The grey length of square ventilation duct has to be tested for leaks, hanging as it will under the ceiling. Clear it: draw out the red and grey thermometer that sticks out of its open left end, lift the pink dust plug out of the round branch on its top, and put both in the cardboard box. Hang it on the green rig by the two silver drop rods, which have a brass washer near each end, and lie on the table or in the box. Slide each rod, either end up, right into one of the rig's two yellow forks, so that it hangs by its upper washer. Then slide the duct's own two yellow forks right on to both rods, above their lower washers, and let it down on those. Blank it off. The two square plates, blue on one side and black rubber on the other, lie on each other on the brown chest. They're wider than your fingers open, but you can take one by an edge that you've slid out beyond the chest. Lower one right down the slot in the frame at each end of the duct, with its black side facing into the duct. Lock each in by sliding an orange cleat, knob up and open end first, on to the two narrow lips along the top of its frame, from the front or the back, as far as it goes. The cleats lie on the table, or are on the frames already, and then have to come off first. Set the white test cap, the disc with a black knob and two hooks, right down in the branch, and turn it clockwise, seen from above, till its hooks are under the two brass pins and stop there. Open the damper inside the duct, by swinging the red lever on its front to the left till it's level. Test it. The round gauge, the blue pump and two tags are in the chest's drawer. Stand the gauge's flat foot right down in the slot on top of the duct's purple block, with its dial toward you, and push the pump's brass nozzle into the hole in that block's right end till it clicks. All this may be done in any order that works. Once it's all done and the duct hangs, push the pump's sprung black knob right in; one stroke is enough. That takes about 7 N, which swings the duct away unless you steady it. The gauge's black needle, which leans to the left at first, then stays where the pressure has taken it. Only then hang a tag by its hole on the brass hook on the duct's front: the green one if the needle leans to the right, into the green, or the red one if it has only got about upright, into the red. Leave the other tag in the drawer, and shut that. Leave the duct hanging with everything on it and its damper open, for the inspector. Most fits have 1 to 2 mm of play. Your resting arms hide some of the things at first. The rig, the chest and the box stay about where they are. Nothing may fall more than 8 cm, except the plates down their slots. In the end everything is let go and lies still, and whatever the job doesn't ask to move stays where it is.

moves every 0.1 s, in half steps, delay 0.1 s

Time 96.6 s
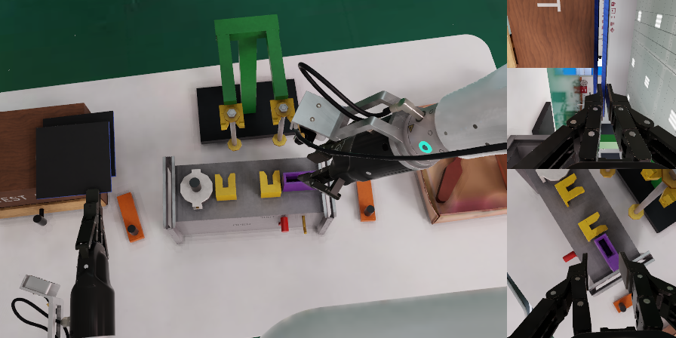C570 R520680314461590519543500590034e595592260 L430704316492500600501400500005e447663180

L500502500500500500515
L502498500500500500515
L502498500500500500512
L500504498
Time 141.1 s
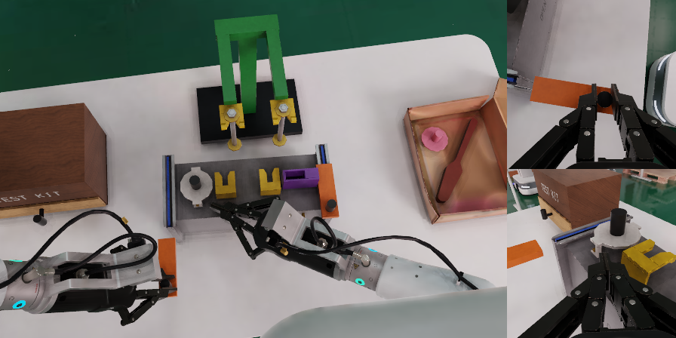C570 R480710308413526543544499590000e587652222 L465708277552585510524497403016e392605220

R490494501 L508492505
R492490501 L504496500
R496494502 L504496500
R496494500 L504496500
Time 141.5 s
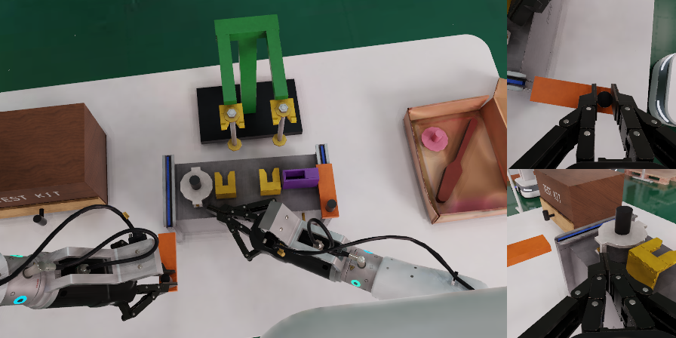C570 R479710308413525543544500590000e585653222 L465707278552585510523498403016e392604220

R496494500 L504496500
R498496500
hold
hold
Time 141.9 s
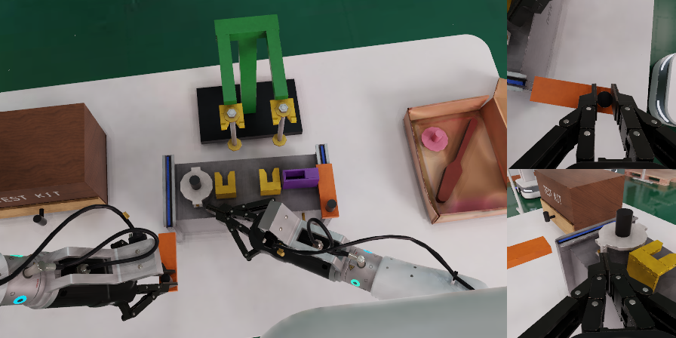C570 R478710308413525543544500590000e584653223 L466707278552585510523498403016e392604220

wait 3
R500508502 L502500502
R500518504 L502500504
R498522504 L503502508
R494516501 L503502512
R498516500 L503500512
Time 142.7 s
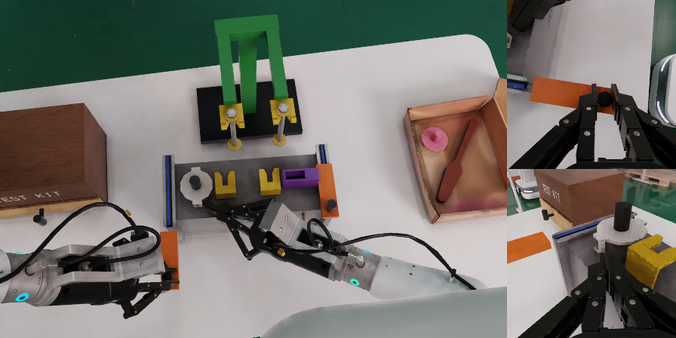C570 R478712308413524543544500590000e581653224 L466707279552585510523498403016e392604221

R500514498 L501500512500502500490
R502514496 L501500510
R504514496 L501500508
R504514496 L500500504
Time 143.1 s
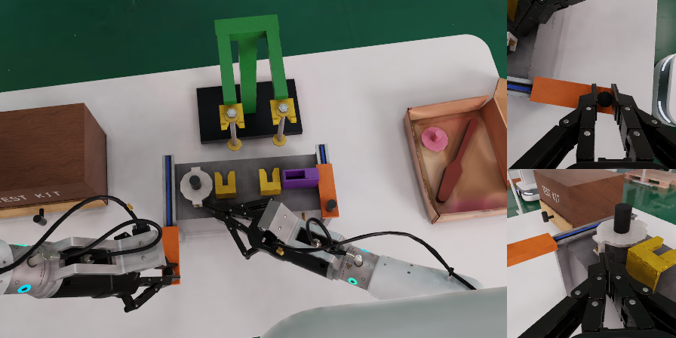C570 R478712309413523543544500590000e580653226 L467707281552585510522498402016e394605223

R503514494 L500500504
R502514496 L500500504
R504512496 L502500504
R504512496 L502500504
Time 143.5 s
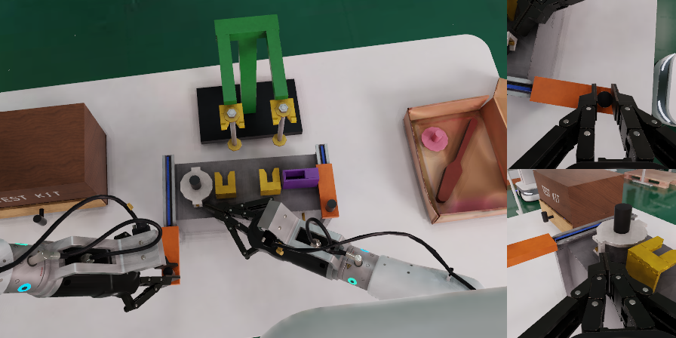C570 R478712309413523543544500590000e580653225 L466707281552585510522498402016e394605224

R505512494
R505512494
R504514496
R504512496
R502512496
